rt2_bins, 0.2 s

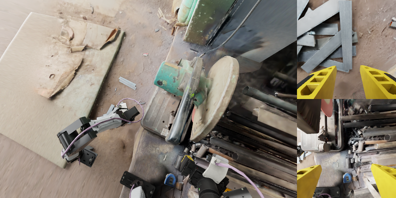R 269 -367 445, 47 -1 -88, -2 -100 0, 94. L 321 48 54, 13 11 -98, 70 -71 2, 44. Camera 302 -130 981, 22 10 -97, 42 -91 0

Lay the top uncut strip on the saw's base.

0 128 128 128 128 128 128 0 127 128 128 129 129 127 139
